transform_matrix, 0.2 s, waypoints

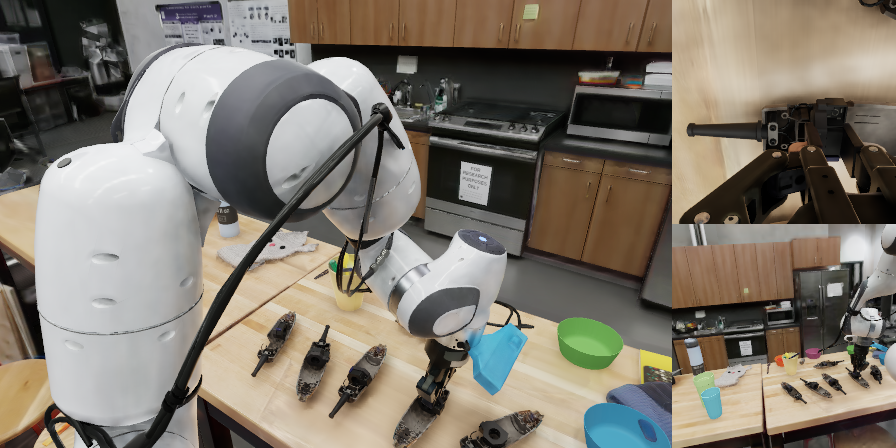R 457 -120 41, 2 17 -99, -99 12 0, 20. Camera -125 -305 676, 76 48 -43, 52 -85 -4
matrix: -0.115 -0.993 0.024 0.457 -0.978 0.117 0.170 -0.120 -0.172 -0.004 -0.985 0.041; gripper: 0.020

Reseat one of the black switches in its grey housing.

matrix: -0.118 -0.993 0.022 0.457 -0.978 0.120 0.169 -0.120 -0.170 -0.002 -0.985 0.041; gripper: 0.000
